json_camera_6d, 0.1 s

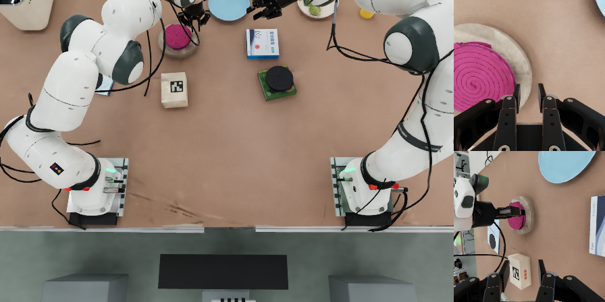R 98 -527 1076, -76 18 62, 64 23 73, 43. L -139 -547 1253, -4 30 95, 99 -11 8, 27. Camera 1121, 0 -29 -96
{"right": {"position": [0.098, -0.527, 1.076], "rotation": [0.010, -0.958, 0.288, 0.644, 0.227, 0.730], "gripper": 0.043}, "left": {"position": [-0.139, -0.547, 1.253], "rotation": [-0.128, -0.948, 0.291, 0.991, -0.110, 0.078], "gripper": 0.027}}

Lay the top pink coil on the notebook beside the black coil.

{"right": {"position": [0.098, -0.527, 1.076], "rotation": [0.011, -0.957, 0.289, 0.645, 0.227, 0.730], "gripper": 0.044}, "left": {"position": [-0.141, -0.545, 1.255], "rotation": [-0.127, -0.948, 0.291, 0.991, -0.108, 0.080], "gripper": 0.027}}
